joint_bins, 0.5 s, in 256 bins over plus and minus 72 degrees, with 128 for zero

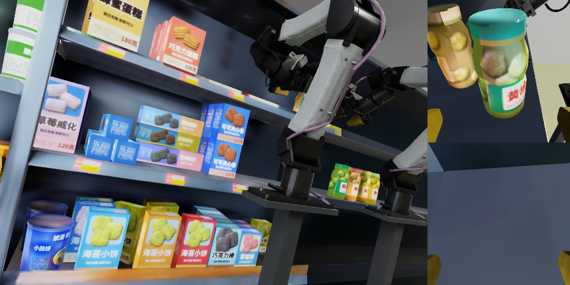R joints -19 53 65 -48 -15 -9, 277 -260 305, 82 0 -57, -2 -100 -2, 94. L joints -5 72 69 -49 72 53, 250 31 326, 11 -96 -24, -99 -10 -5, 93. Camera -401 646 91, 88 -47 1, -46 -86 23

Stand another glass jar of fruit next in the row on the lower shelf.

128 128 128 128 128 128 255 128 128 127 129 127 126 254
